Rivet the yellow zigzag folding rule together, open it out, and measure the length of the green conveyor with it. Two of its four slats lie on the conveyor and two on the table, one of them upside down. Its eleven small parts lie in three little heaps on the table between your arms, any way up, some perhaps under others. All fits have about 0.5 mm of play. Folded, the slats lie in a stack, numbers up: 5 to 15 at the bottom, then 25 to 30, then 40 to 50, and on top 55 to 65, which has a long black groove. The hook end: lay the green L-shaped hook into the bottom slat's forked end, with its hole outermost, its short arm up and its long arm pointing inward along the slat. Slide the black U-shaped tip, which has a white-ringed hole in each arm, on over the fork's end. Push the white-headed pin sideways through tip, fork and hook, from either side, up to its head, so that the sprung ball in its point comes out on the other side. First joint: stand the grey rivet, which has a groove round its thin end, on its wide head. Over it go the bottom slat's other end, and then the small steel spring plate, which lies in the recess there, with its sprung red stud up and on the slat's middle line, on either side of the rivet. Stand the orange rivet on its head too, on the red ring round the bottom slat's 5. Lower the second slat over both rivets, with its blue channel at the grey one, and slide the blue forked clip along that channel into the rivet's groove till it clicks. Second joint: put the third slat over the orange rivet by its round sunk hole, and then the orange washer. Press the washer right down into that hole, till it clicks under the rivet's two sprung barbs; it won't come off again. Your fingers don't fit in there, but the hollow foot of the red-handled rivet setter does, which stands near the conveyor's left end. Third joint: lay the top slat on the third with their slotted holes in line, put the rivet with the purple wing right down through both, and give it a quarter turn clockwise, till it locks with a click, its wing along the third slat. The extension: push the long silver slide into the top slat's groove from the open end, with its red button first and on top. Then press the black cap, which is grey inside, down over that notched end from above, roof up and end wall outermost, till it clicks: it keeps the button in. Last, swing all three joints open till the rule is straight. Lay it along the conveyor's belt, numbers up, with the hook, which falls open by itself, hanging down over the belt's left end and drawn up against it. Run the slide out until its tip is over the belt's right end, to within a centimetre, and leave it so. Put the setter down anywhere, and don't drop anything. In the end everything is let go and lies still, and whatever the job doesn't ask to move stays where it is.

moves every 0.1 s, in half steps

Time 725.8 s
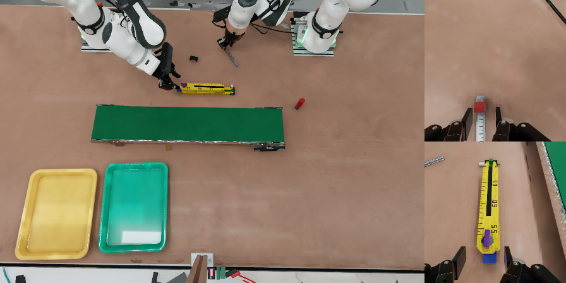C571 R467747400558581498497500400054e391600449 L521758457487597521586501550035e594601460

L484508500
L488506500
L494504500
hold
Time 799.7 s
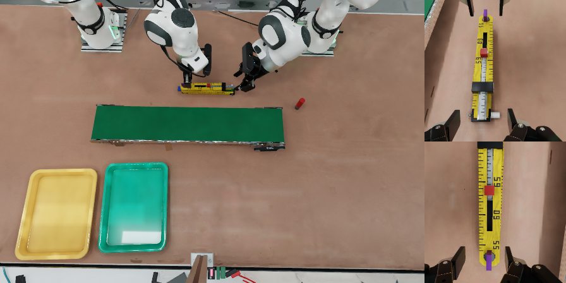C571 R477745400500600500499500400056e398604444 L527748401441581499500501600066e602600448

R514538492 L466560485500504496500
R514540490 L468560485500504496500
R516538490 L470556487
R516538490 L472552487
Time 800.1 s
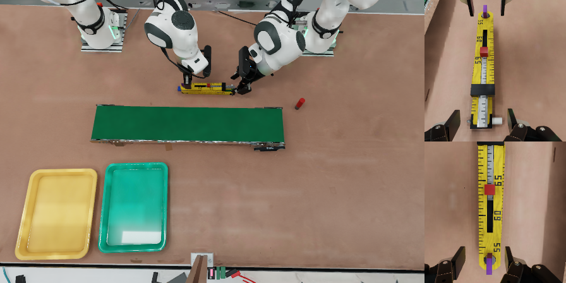C571 R477747401500600500499500400056e399605443 L524752400441581500501501600066e598602446

R516536490 L474548488
R516536490 L474546488
R516534490 L474546490
R516532490 L476544492
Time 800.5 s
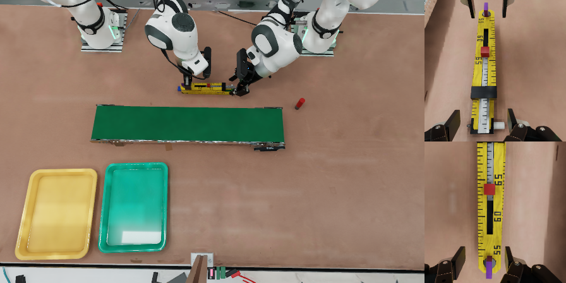C571 R477749401500600500499500400056e400606443 L523755399441581500501501600066e595604444

R516530490 L478542492
R516528490 L482540492
R516526490 L484536492
R516526490 L484536494
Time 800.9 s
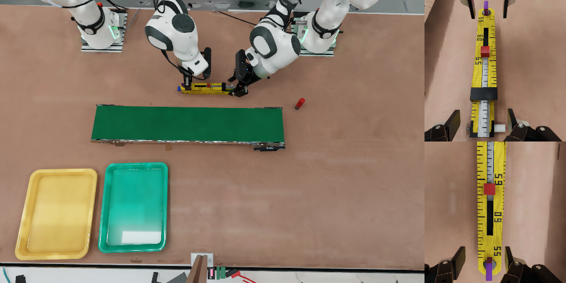C571 R477750401500600500499500400056e400606442 L521756399441581500501501600066e594605443

R516526490 L486534494
R514522490 L486532494
R512516492 L486532494
R512508492 L486532494
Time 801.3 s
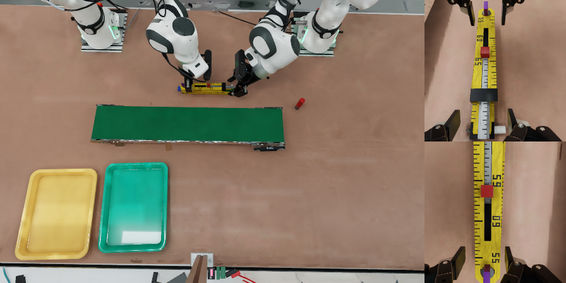C571 R478754400501600500499500400056e402608441 L521756399441581500502501600066e593606443

R510500494 L490532494
R506496496 L496528494
R500494498 L502520494
R496496502 L504508494
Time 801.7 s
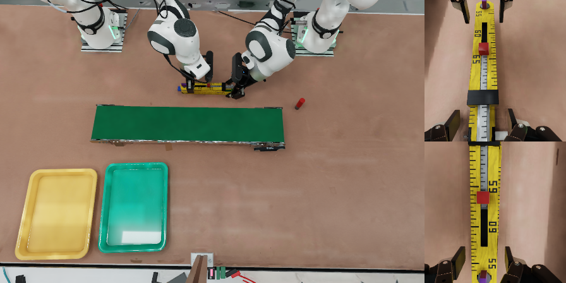C571 R480754399502600500499500400056e403609440 L519761399442582501503501600066e589608441

R494496502 L504498496
R494498502 L504490498
R494498502 L504490502
R494498502 L504490502
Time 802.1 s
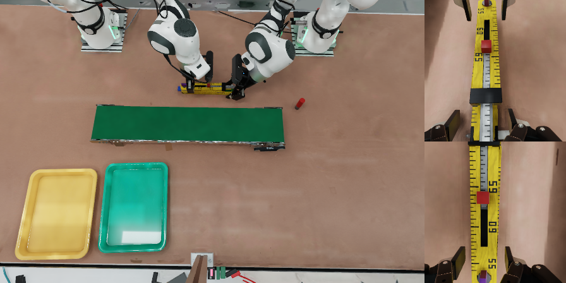C571 R480754399502600500499500400056e403609440 L519761398443582501502501600066e589609441

R494498502 L502490504
R494496502 L502490504
R496496502 L502490504
R496496502 L504490502
R498496502 L504490502
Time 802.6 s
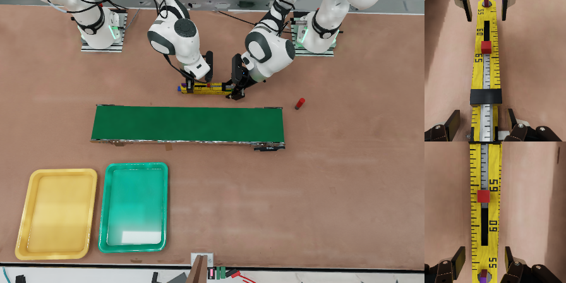C571 R479754399501600500499500400056e403609440 L519761398443582500502501600066e589609441

R498496502 L504492504
R498496502 L504496506
R498496500 L506498506
R498496502 L506500506
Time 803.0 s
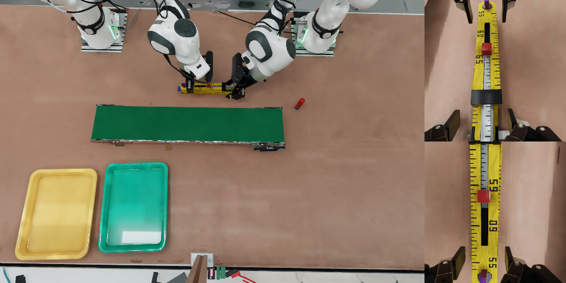C571 R479754399501600500499500400056e403609440 L519760398442582500502501600066e590608441

R498496502 L502500504
R498496502
hold
hold
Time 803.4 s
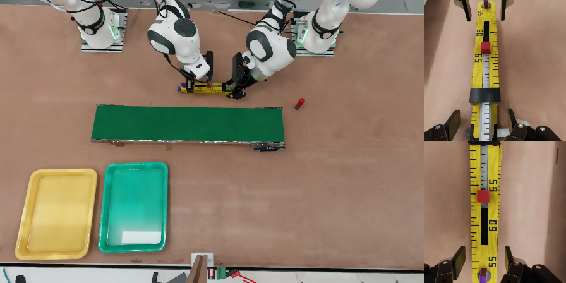C571 R480753399501600500499500400056e403608440 L520760398443582500502501600066e590608442

hold
hold
hold
hold
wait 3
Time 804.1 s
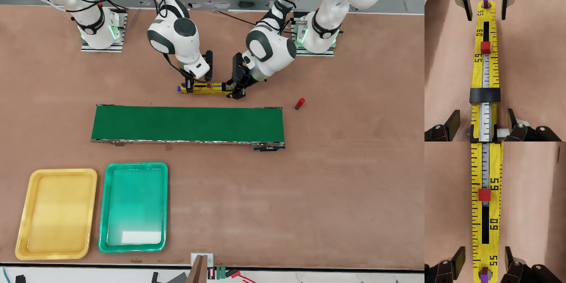C571 R479753399501600500499500400056e402608440 L520760398443582500502501600066e590608442

R502500500500500500460 L498500500502502500460
R502500500500500500460 L498500500502502500460
R502502500500500500460 L498500500500502500460
R500502498500500500462 L498500500500502500460
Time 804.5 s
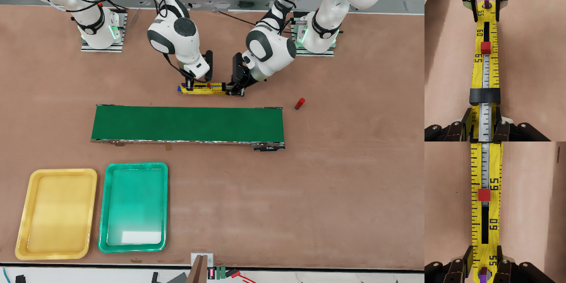C571 R479753399501600500499500400034e402608440 L520760398443582500502501600034e590608442

R500502498500500500466 L498500500500502500466
R500502498500500500466 L500500500500502500466
R500500498500500500466 L500500500500502500466
R500500498
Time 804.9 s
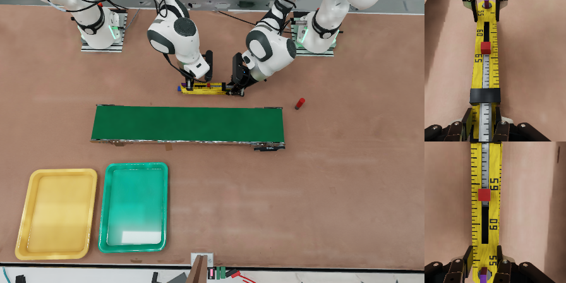C571 R479753399501600500499500400034e402608440 L520760398443582500502501600034e590608442

R500502498
R500502498
R500502498
R500500498
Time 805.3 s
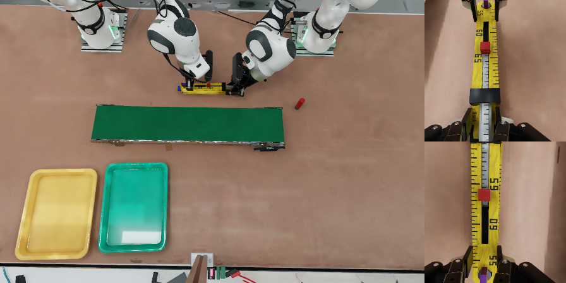C571 R479753399501600500499500400034e402608440 L520760398443582501503501600034e590608442

R500500498
R500502498
R500502498
R500492498 L500492500
R500482498 L500482500
R500466504500504500490 L500466500
R500450508500508500490 L500450500
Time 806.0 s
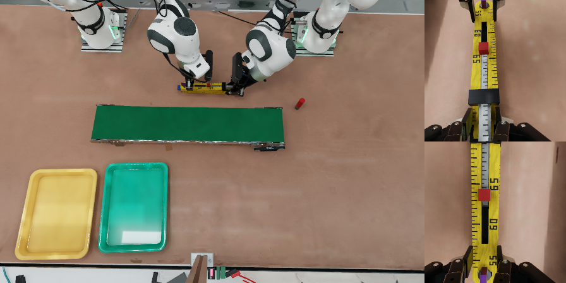C571 R479752399501600500499500400034e402608441 L519759398443582502505501600034e591607442

R499432530500520500490 L502432500
R499420550500530498490 L504418500
R493412572502536498490 L506408500
R488408584502538496490 L508404500
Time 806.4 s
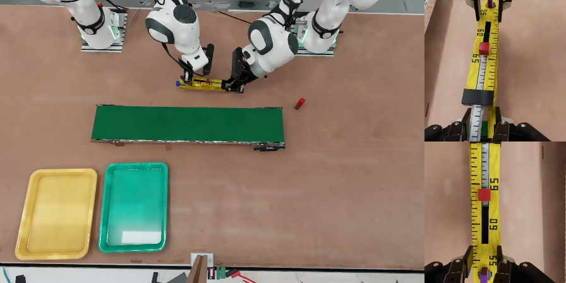C571 R479743403500600498485498401034e397603447 L518750398443582503505500600034e597603446

R480408586504538496490 L508404500498494500490
R472410585504536498490 L510408500498494500490
R465420577504534498490 L516418496498494500490
R461428571504534498490 L522428492498492500490
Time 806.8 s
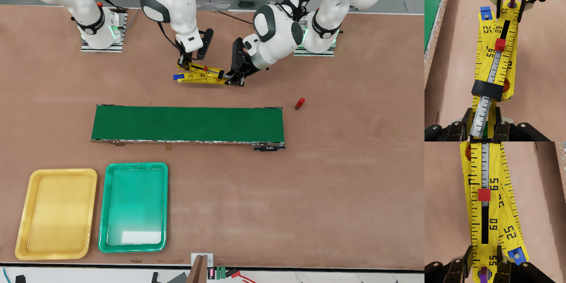C571 R476731413500600497468497405034e388598457 L518738399442582503506500600034e605598451

R461444561506540498490 L528444487498492500490
R463456553506544498490 L530454483498492500490
R467470543506546498490 L530466477498494500490
R471478537504548496490 L530476475498494500490
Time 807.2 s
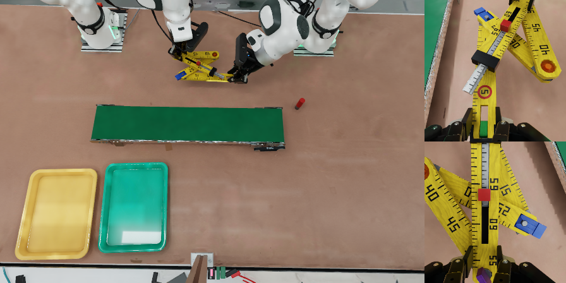C571 R470725418500600497448497415034e381595463 L520732398443582502505501600034e611596454

R475486532504548496490 L531484471
R477488530506548496490 L533488471
R478488526506548496490 L535488469
R480488520504548496490 L537488467
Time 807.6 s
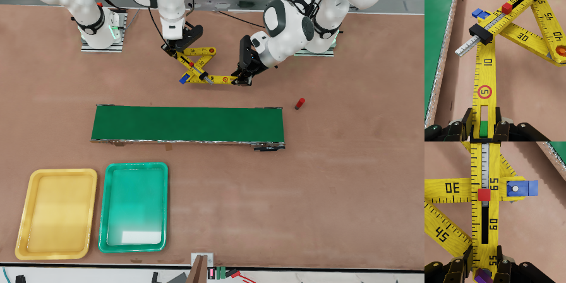C571 R466725421499600497429497430034e378595466 L524732395443582502505501600034e613596454

R480486514504548494490 L539486465
R478486508504548494490 L541486465
R478486502504548494490 L541486463
R478486498504548494490 L543486463
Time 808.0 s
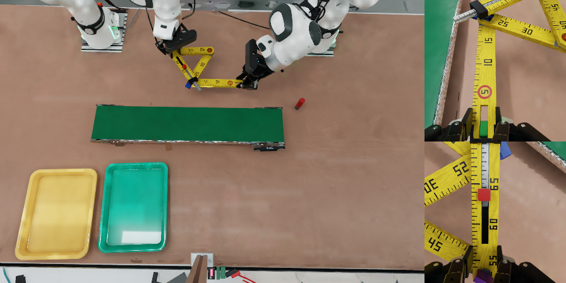C571 R463725421498600497416497446034e376594467 L529732391444583502504500600034e614596454

R478486494504550494490 L545486461
R480488492502550494490 L547486459
R480488486502550494490 L549486457
R482488484502548494490 L551486455
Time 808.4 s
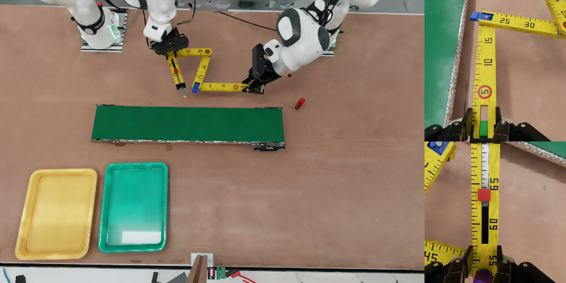C571 R459725418497600497404497471034e374594468 L535732386444583502503500600034e616595453

R482488480502548492490 L551486455
R482488476502548492490 L553488455
R482488474504550492490 L553488453
R483488470504550492490 L553488453
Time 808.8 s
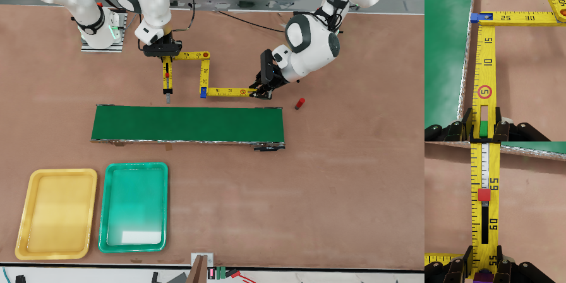C571 R456725415497600497400497492034e374594469 L542732381444583502503500600034e617595452

R485488468502548492490 L553486451
R487488464502548494490 L551486451
R489488462502548494490 L551484447
R491488458502548494490 L549484445
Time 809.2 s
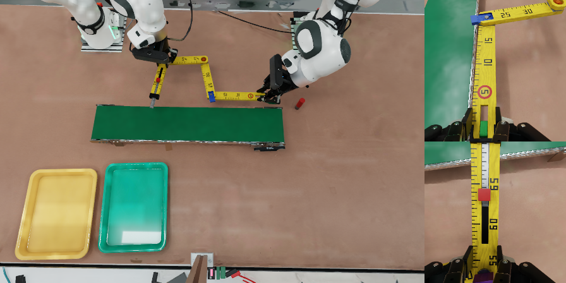C571 R451725408497600497402498520034e373594468 L550732376444583503503499600034e619595451

R493488454502548494490 L549484441
R495488450502548494490 L547486439
R499488446502548494490 L547486437
R503490442502548494490 L545488437
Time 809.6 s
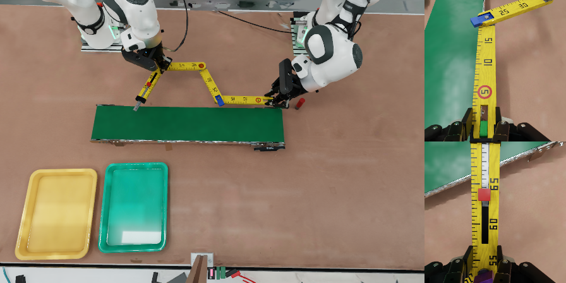C571 R448724402497600497410499543034e373594467 L557731371443582502503499600034e621595450

R507492438502548494490 L545490435
R509496434502548494490 L545492435
R511500430502548496490 L543496435
R513502428504546496490 L543500435
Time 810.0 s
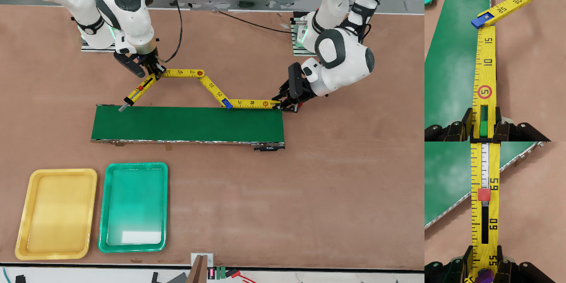C571 R445723394498600497424501565034e373594465 L564730366442582502503500600034e623595449

R515504424504546498490 L541504435
R515504422502546498490 L541506435
R515506422502546498490 L539508435
R513506422502546498490 L539508435
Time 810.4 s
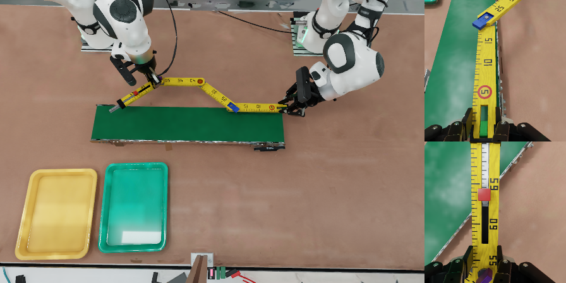C571 R445723385499600498442501581034e376595460 L570729361442582502503500600034e623596447

R513504422502544500490 L535508437
R511504422502544500490 L533508439
R513504422502544500490 L531508441
R511504424502544500490 L531508443
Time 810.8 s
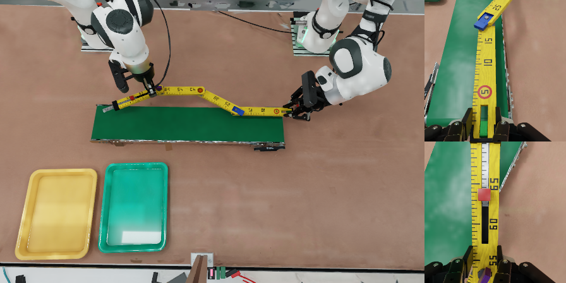C571 R445723376500600498463502593034e378596455 L574729357442581502503500600034e623596445

R511504424502544500490 L531508445
R511504424504546502490 L529508447
R511504426504546502490 L527508450
R511504426504546502490 L523508452
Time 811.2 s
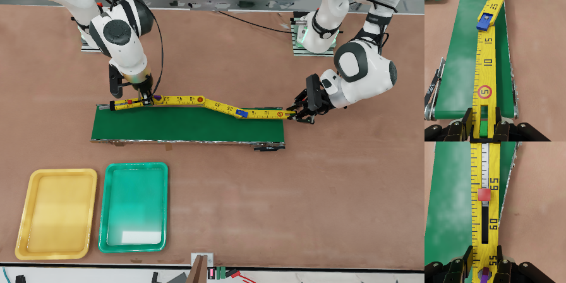C571 R444723367500600498486502599034e380597450 L577729355442581502503500600034e622597443

R505504426502536502490 L525508456
R499504428502526502490 L527508457
R497504434502518502490 L529508461
R489504446504510502490 L533508461
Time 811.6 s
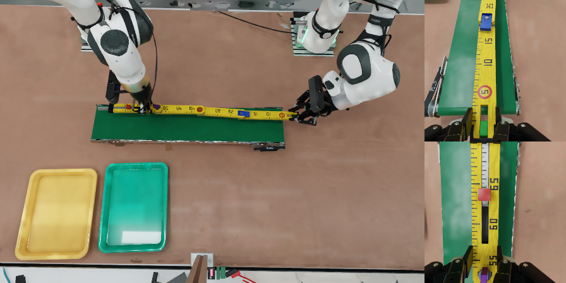C571 R444723359500600498500502600034e382599446 L578729354441581502503500600034e622597442

R483504458504506502490 L537508463
R479506468 L543510463
R474506474 L547512463496498494490
R472506477 L551514463496498494490
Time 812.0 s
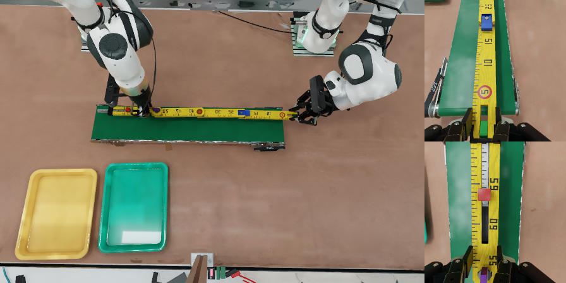C571 R444723357500600497502503600034e382600444 L578728354441580503503499600034e623597442

R464506479506500504490 L557514463496498494490
R458508481506500504490 L563514463496498494490
R454508483506500504490 L567516463496498494490
R454510483506500504490 L567518461494498492490
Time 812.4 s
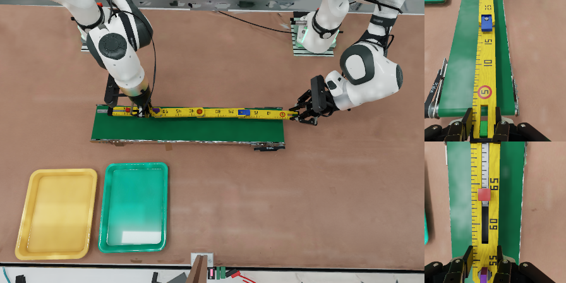C571 R444723356500600497502503600034e382600444 L578728354440580504504498600034e623597442

R454510483506500504490 L567520461494498492490
R454510483506500504490 L567520461494498490490
R454510483506500504490 L567520463494498490490
R454510483506500504490 L567520463494498490490
R454510483506500504490 L567522463494496490490
R454510483506500504490 L567522463494496490490
R454510483506500504490 L567522463494496490490
R454510483506500504490 L567522463494496490490
R454510483506500504490 L567522463494496490490
R456528483506500500490 L557530463494496490490
R456544483506500498490 L547538463494496488490
R458562485506500496490 L535546463494496488490
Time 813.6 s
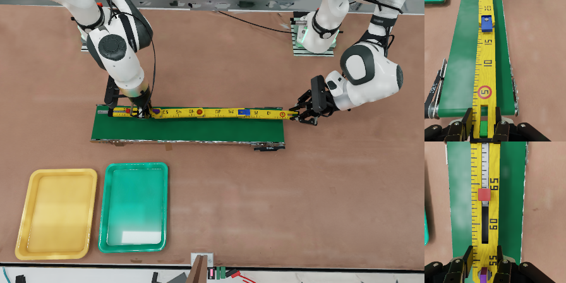C571 R444724355501600497503503600034e383600443 L578728354440580504504498600034e622597442

R458574489506498494490 L525552464494496486490
R458572491506498494490 L517554462494496486490
R458566491506498494490 L509552460492494488490
R458552491506498494490 L503546458492494490490
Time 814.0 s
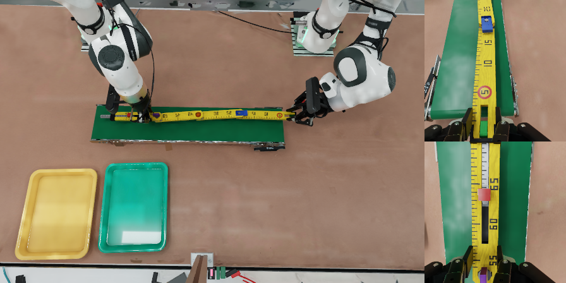C571 R442733355504600498503502600034e384602440 L576732355443582505506498600034e620598440

R460540491504498496490 L499540456492492492490
R462530491 L497536456492494494490
R466524493 L495534456492494494490
R470520493 L495532456492494494490
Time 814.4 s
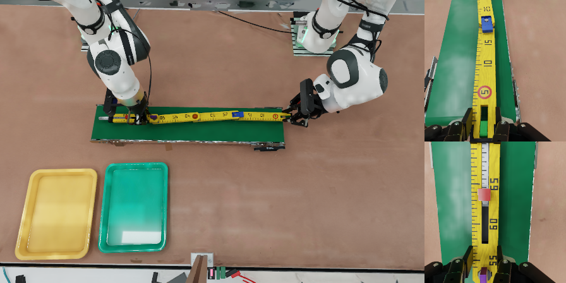C571 R439736355504600498503502600034e384602439 L573735355443582505505498600034e618599438

R474518492 L495530456492494494490
R478516492 L499526458492494496490
R482516492 L499524458492494496490
R484514492 L497522458492492496490
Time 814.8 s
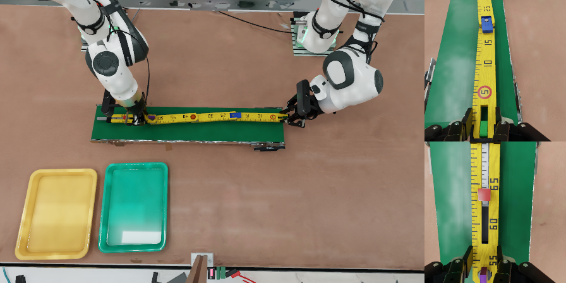C571 R437737355503600498503502600034e384602438 L571736355444583505505498600034e617599438

R486514492 L499522458492494496490
R488514492502498496490 L497522458494494496490
R490514492502498494490 L495522460494494496490
R490512492502498494490 L497520458494492496490
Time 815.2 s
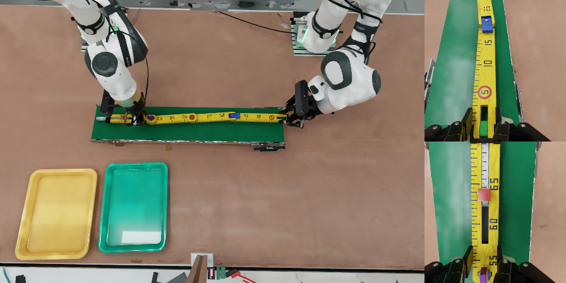C571 R436738355503600499503501600034e384602438 L570737355444583505506498600034e616600437

R492512492502498494490 L497520460494492498490
R494510492502496496490 L499518460494492498490
R496510492502496496490 L501518460494492498490
R496510492502496496490 L501516460494494496490
